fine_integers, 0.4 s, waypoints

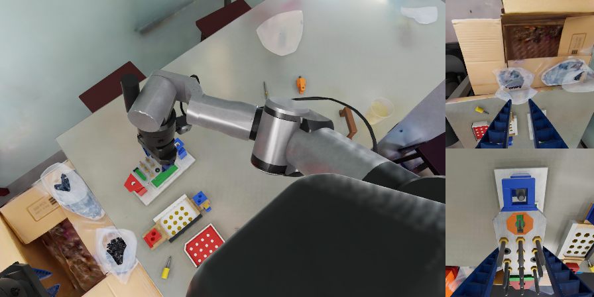R 463 -24 100, 0 23 -97, -100 -8 -2, 58. L 351 311 188, 15 -5 -99, 99 0 15, 25. Camera 142 -1 886, 28 -23 -93, -64 -76 0
46319,-2404,10030,-21796,19974,2324,5795,35108,31085,18834,21232,21140,996,2485

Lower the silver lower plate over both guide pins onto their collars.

46093,-2480,9694,-21809,20003,2391,4465,35105,31076,18838,21233,21145,1009,2462
